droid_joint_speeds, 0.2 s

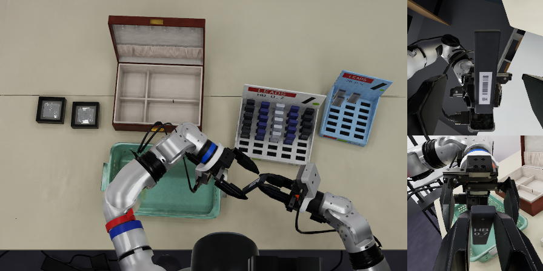R joints -5 -66 -13 -30 88 37 34, 236 -85 218, 38 92 -7, 84 -37 -39, 19. L joints -88 39 -72 21 105 -24 74, 236 -57 193, -50 -81 -31, 84 -37 -38, 69. Camera 1 35 1367, 28 1 -96, 3 -100 0

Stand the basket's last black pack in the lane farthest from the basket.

[0.17, 0.00, -0.11, 0.02, -0.09, -0.04, 0.16, 0.90, 0.04, 0.41, 0.01, -0.06, -0.26, -0.43, 0.00, 0.12]
